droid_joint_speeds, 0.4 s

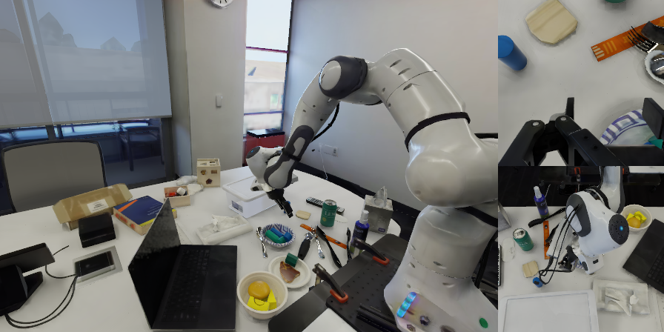R joints -17 51 10 -102 -55 131 -39, 564 -167 92, -17 -49 -85, -96 29 2, 70. Camera -69 565 673, 73 -58 -36, -61 -79 3

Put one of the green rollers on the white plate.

[-0.15, -0.07, 0.11, -0.13, 0.36, 0.09, 0.33, 0.20]
